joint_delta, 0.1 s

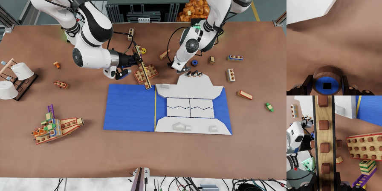R joints 11 15 30 -114 51 123 -7, 378 -9 252, -37 64 -67, 9 -69 -72, 32. L joints -40 12 -3 -150 -25 150 -38, 264 242 19, -25 -7 -97, 32 -95 -1, 51. Camera 826 30 936, -33 -2 -94, 0 100 -2

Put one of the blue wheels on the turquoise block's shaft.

R500500500500500500500468 L499449501495513464509460
